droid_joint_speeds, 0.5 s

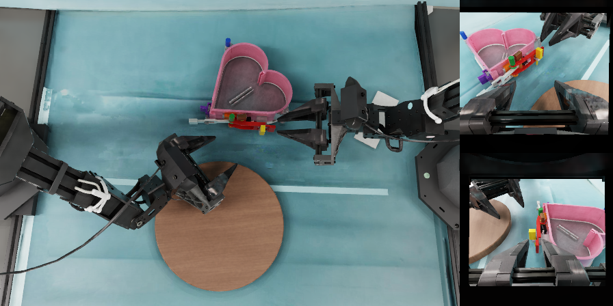R joints -22 17 63 -22 -64 2, 87 -93 70, 5 96 -28, 100 -4 3, 21. L joints -18 24 40 -66 -63 24, 30 25 62, 61 -74 -28, -77 -63 -1, 64. Camera -184 37 815, 27 -3 -96, 2 -100 4

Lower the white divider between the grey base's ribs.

[-0.13, -0.64, -0.10, 0.21, 1.05, -0.11, 0.36, 0.00, 0.00, 0.00, 0.00, 0.00, 0.00, 0.01]
